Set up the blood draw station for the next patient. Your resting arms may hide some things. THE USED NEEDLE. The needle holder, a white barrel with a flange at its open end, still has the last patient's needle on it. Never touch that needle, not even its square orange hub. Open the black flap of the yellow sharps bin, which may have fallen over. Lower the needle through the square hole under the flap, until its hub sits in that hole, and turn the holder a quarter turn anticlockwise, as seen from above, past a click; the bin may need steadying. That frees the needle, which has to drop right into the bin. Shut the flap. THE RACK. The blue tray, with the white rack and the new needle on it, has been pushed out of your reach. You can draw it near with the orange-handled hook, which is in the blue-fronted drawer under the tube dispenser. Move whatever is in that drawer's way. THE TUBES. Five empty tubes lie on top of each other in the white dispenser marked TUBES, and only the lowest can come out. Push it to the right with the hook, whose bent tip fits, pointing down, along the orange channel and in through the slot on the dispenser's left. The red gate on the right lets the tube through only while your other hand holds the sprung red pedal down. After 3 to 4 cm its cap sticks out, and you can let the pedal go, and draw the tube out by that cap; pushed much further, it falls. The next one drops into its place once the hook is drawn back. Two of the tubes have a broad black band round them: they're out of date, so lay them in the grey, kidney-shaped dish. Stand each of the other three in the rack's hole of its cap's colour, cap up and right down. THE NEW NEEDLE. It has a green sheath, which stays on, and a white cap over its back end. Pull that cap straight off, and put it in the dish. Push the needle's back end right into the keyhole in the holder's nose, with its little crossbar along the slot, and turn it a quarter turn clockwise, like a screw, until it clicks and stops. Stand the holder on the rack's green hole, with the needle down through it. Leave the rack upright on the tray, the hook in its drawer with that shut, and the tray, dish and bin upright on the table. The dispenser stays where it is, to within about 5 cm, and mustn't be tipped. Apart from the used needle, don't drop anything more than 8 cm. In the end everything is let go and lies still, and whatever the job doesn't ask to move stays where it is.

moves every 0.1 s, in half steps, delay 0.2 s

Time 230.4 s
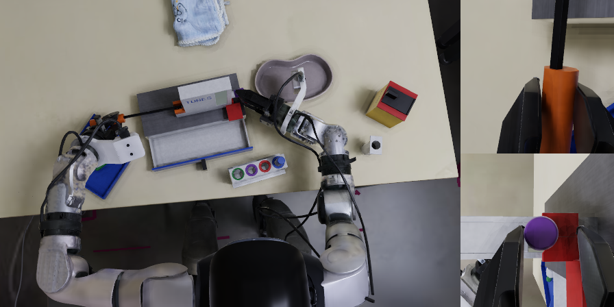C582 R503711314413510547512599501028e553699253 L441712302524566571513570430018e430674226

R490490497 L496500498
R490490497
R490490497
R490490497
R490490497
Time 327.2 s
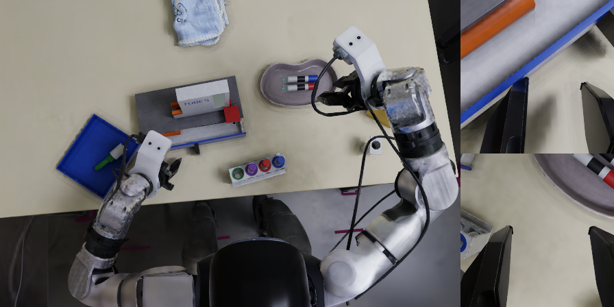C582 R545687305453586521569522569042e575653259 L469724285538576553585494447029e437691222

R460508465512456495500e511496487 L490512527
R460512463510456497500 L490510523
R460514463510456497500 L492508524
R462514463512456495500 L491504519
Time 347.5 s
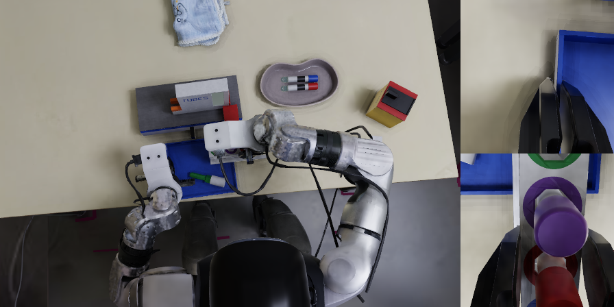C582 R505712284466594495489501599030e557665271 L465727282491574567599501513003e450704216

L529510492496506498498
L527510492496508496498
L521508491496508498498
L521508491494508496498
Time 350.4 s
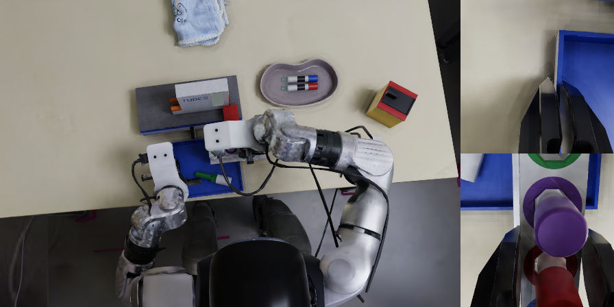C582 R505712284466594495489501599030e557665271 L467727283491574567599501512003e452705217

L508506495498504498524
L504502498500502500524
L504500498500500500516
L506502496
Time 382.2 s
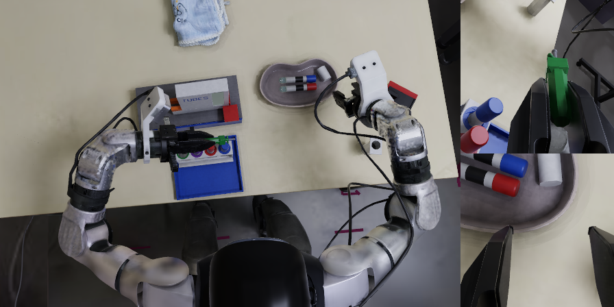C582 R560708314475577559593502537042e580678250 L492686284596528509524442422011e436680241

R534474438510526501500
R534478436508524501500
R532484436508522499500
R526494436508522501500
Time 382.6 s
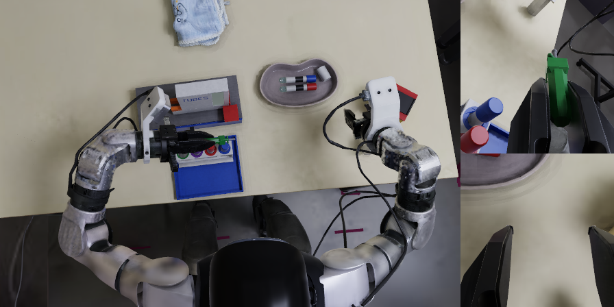C582 R568707301488575565598501517042e581687240 L492686284596528509524442422011e436680241

R526500438508522501500e515506417
R524502445508520503500e513498417
R512492473510512501500
R505496482510510501500
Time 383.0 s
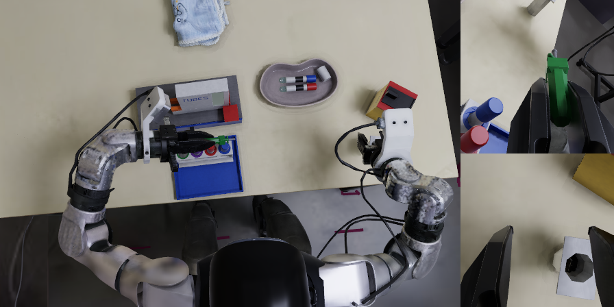C582 R574709290497575566600500504042e583689229 L492686284596528509524442422011e436680241

R507508478506508500500
R512514475502508500500e499496454
R515512479502508496500e505486456
R509508487502506498500
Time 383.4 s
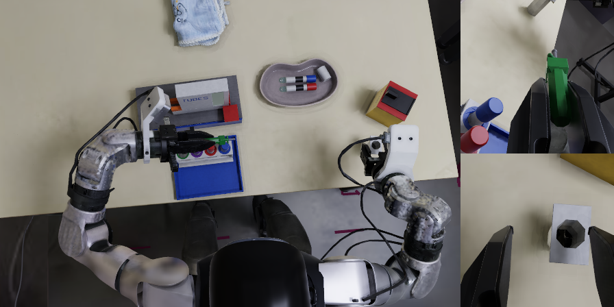C582 R576710284501573568600502497042e583690220 L492686284596528509524442422011e436680241

R503506492504504500500
R505508488502504500500
R507508486502506498500e498494474
R507508486502506498500e500492474
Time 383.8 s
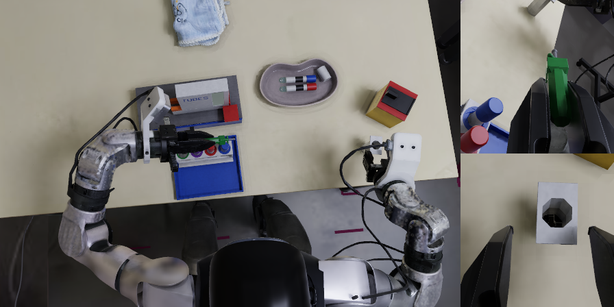C582 R577712282504572569600502493042e583689214 L492686284596528509524442422011e436680241

R505506490
R500502496
hold
hold
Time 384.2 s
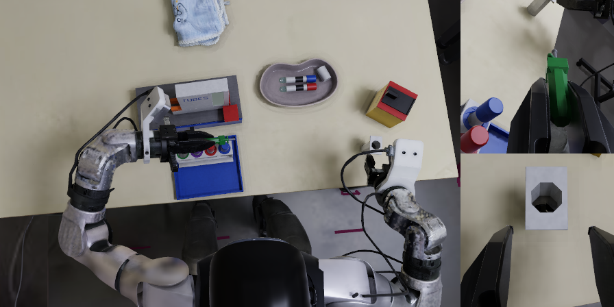C582 R578713280506572570600501490042e582689211 L492686284596528509524442422011e436680241

hold
hold
hold
hold
hold
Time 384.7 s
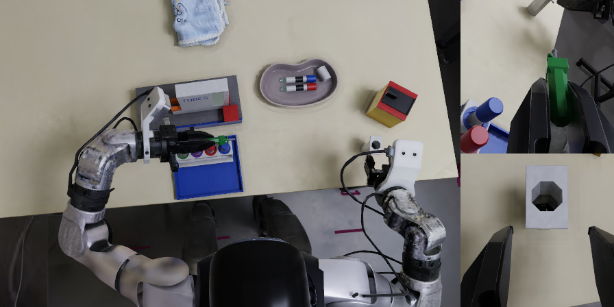C582 R578713280506572570600501490042e582689211 L492686284596528509524442422011e436680241

R501510508
R501518516
R501528522
R503530520
R503528518
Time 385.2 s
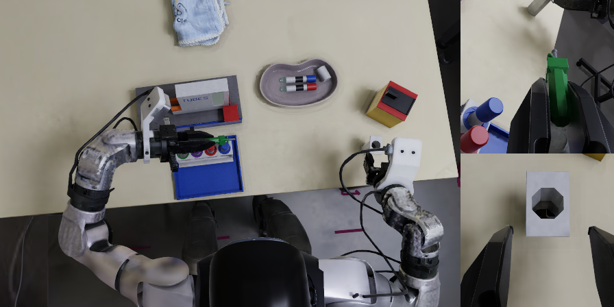C582 R578715282506571570600501491042e582690212 L492686284596528509524442422011e436680241

R501518512
R499514510
R499514510
R499514512
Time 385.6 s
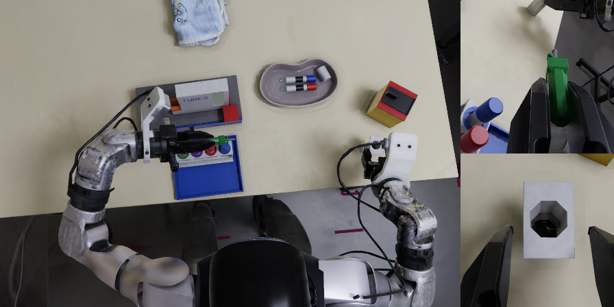C582 R579718285506571570600501490042e581691214 L492686284596528509524442422011e436680241

R499514512
R499514512
R499514510
R499508508
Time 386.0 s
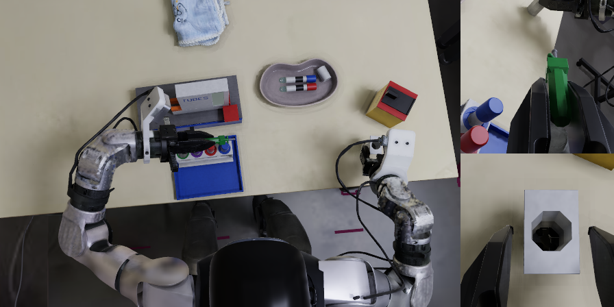C582 R579720287506572570600501490042e581692216 L492686284596528509524442422011e436680241

R500504504
hold
hold
hold
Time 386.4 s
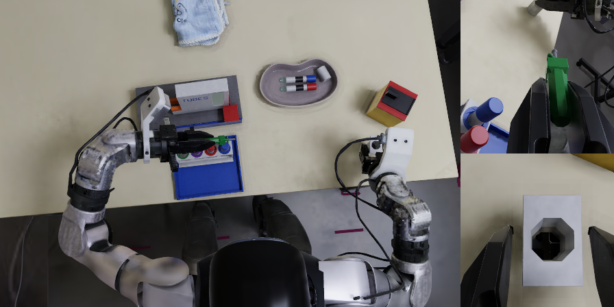C582 R579722288506572570600501490042e581692216 L492686284596528509524442422011e436680240

R500500502500500500460 L507506490508496495490
R500500502500500500460 L513510479517492487490
R500500500500500500474 L522504467529488480490
R500500500500500500475 L528496464540484477490
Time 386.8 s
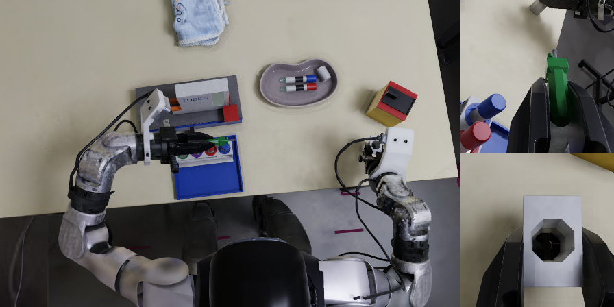C582 R579722288506572569600501490026e581692216 L493689283596526512526442422011e436683236

R500500500500500500475 L529496462544482475490
R500500500500500500475 L527496462546480477490
R498482500 L527498462545480479490
R498462500 L527502460543482481490
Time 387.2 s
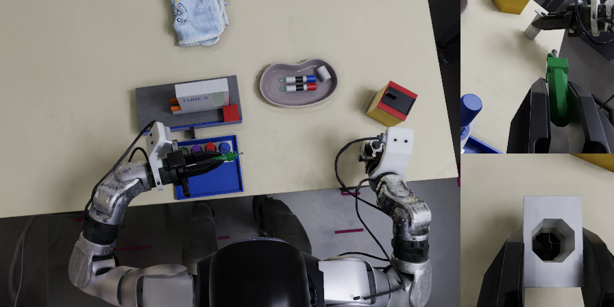C582 R579722288506572569599501490026e581692217 L497691276596510524526452416011e438691224

R484450497501492510490 L529506458543482481490
R474448494503486518490 L531510452541484481490
R460458491502480528490 L537506460535488484490
R451466489504476534490 L540504469527492488490
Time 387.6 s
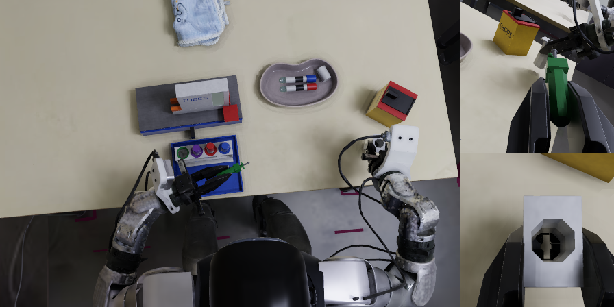C582 R578715288502571570600505492026e582691218 L501693269591486540534471411011e447700208

R449472489503474538490 L545498483516498493490
R451470489505474538490 L549494493508502497490
R449470489505474538490 L536494496
R449470487505474540490 L523496491498506496490
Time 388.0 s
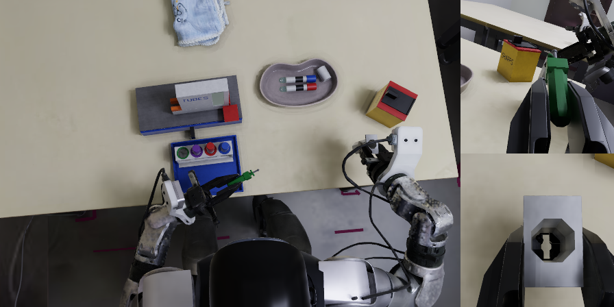C582 R569710286477567571596526507026e583689217 L506693267588477542538481410011e455704203

R449470487503474540490e507488492 L515496489498504496490
R451472487503474540490e506490494 L513496489
R449470489505474540490 L513496489
R447470488505474542490 L513496489
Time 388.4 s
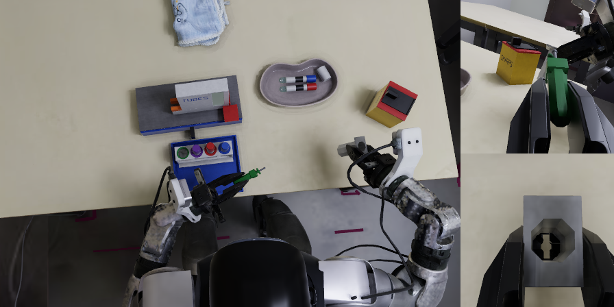C582 R561705284452557567586546523026e584688216 L507693268588477542538481410011e456704205

R451472489505476540490 L513496489
R451472487503476540490 L511496489
R451472487503474538490 L511496489
R451470487503474538490 L511496489
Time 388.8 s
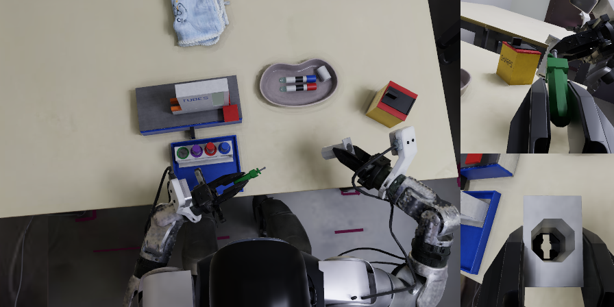C582 R553700282432542560570563535026e583688217 L508693268588477542538481410011e456704205

R451472487503474540490 L511496489
R451472487503474540490 L511496489
R453472487505474540490 L509496491
R453470485505474538490 L506496494
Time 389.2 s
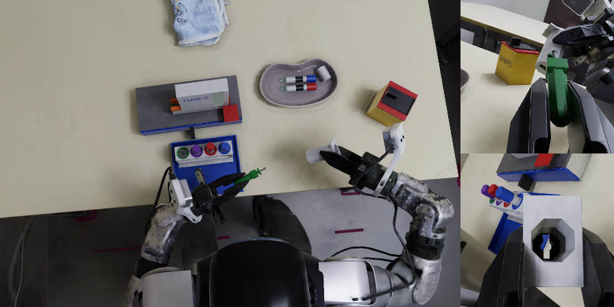C582 R543695280414520548544576547026e582691220 L508693267588477541537480409011e456704204

R457472487504476536490 L504498498
R461476487502478532490
R469482490502482526490
R480488493501488516490
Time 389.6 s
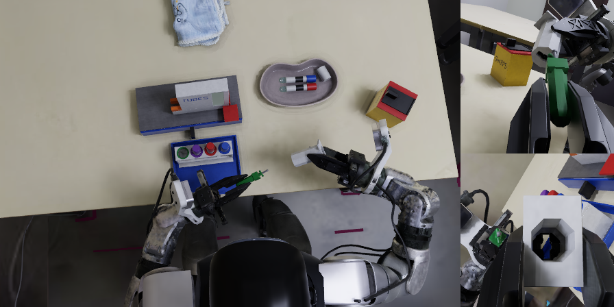C582 R536691278407501537522581554026e580694223 L509693266588476541537480409011e456705204

R482488495501490514490
R482488493501490514490
R482486493501490516490
R484488495501490514490
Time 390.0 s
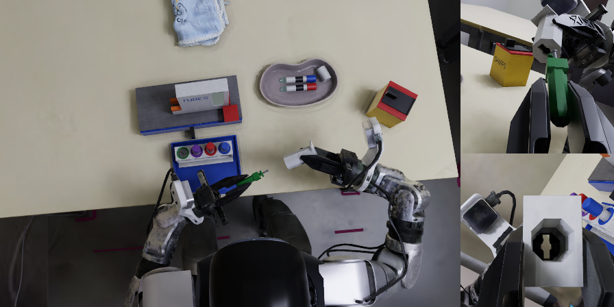C582 R532689277405490530509583556026e578696225 L509693266588476541536480409011e456705204

R482486495501490514490
R482488495501490514490
R488490495501494510490
R494492496502496506490
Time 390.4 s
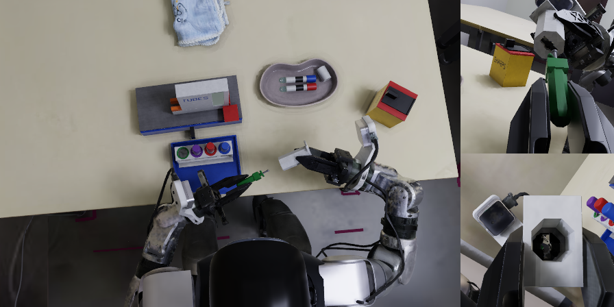C582 R530687276405483525500583556026e577697226 L509692266588476541536480409011e456705204

R496494498
R496494498
R496496498
R496494498
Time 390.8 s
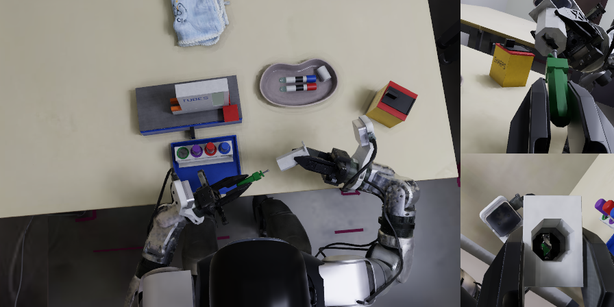C582 R529687276405482524499582557026e576698226 L509692266588476541536480409011e456705204

R496494498
R496494498
R496494498
R496494498
R498496498
R498496498
R498496498
hold
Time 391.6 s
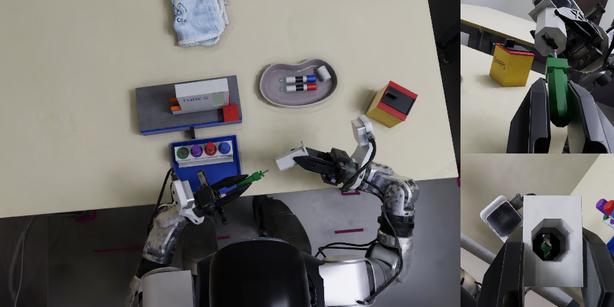C582 R529687276405481524498582557026e576698227 L509692266588476541536480409011e456705204

hold
hold
hold
hold
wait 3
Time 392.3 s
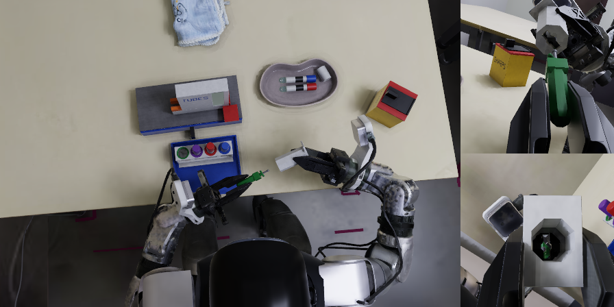C582 R529686276405480523497582557026e576698227 L509692266588476541536480409011e456705204

L504498502500502502490
L510496505498504502490
L515496509498506502490
L517496509498506502490
L512500507
L510500505
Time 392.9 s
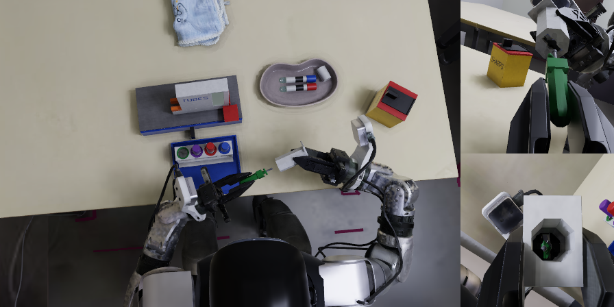C582 R529686276405480523497582557026e576698227 L511691268590477538534481408011e456705207

L510500505
L512498505
L512498505
L512498505
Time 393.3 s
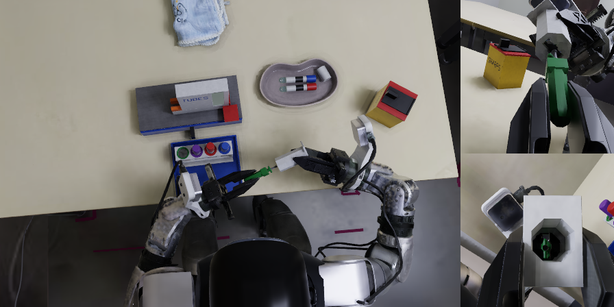C582 R529686276405480523497582557026e576698227 L513691269590477538534480408011e457706209

L514498505
L510498503
L504500500
hold
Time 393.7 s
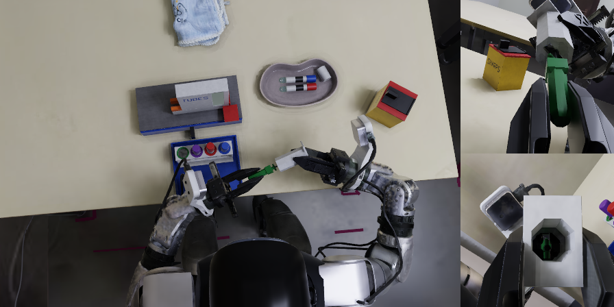C582 R529686276405480523497582557026e576698227 L515691269590478538534480408011e457707210

hold
L500498500500500502490
L502496502
L502496502
L502498504
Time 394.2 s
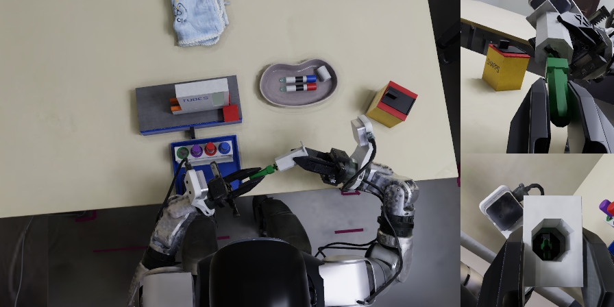C582 R529686276405480523497582557026e576698227 L515691269590478538534480408011e458707211

L504498504
L506498504
L508498505
L512496505
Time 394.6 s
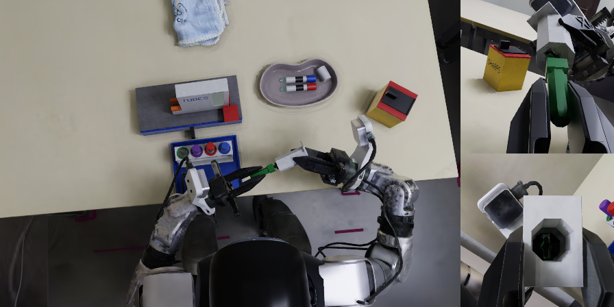C582 R529686276405480523497582557026e576698227 L516690270590479538534480408011e458707212

L514496505
L516498505
L514498505
L510500503
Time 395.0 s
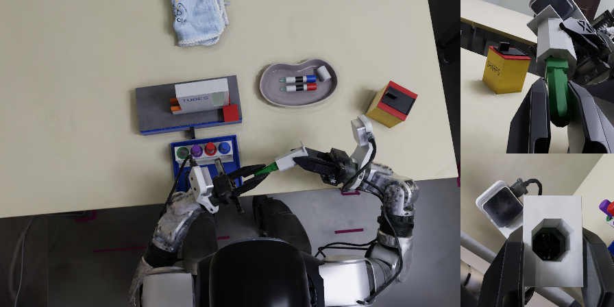C582 R529686277405480524497582558026e576698227 L518690271590479538534480408011e459708213

R498504494 L508500499
R496504494 L506502496
R496504494 L506500496
R496504494 L506500496
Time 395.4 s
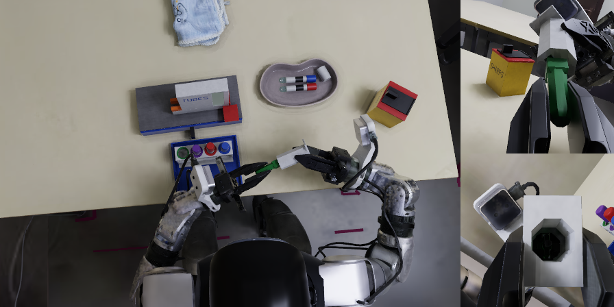C582 R529686277405480525498581558026e576698227 L518689272590479539535480408011e459708213

R496504494 L506500496
R496504494 L506500496
R496504494 L506502496
R496504494 L504502496514500507490
R496504494 L502502496529496514490
R496504494 L502502496539492517490
R496504494 L502500496541492517490
R496504494 L502502496541492519490
R496504494 L502500498543492519490
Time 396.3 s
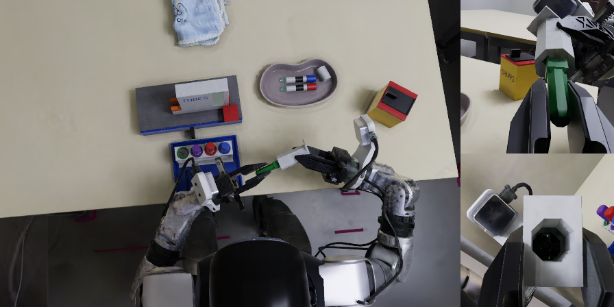C582 R529686277405480525498582558026e576698227 L518689271590479538540502408011e459708213

R496504496 L502500498543490517490
R496504496 L502500498543490517490
R496504496 L504500498543492517490
R496504496 L504500498543492517490
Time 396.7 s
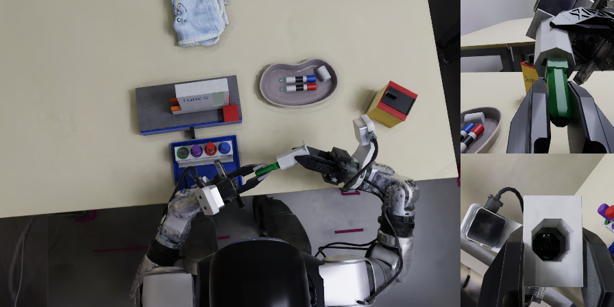C582 R529686277405480524497582558026e576698227 L518689271590479538543529415011e459708214

R496504496 L504500498543492517490
R496504496 L502500496543492519490
R496504496 L502500496545492519490
R496504496 L504498496545492519490
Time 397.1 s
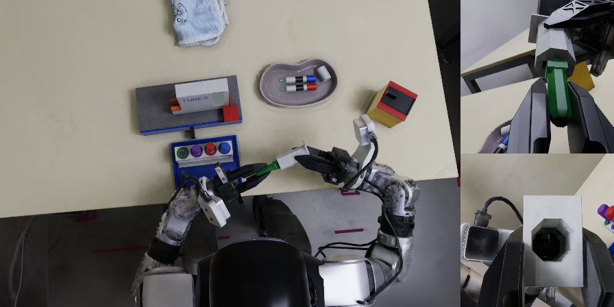C582 R529686277405480524497582558026e576698227 L518689271590479539544550426011e459708215

R496504496 L504498496545492517490
R496504496 L504498496543492517490
R496504496 L504498496543492517490
R496504496 L504498496545492517490
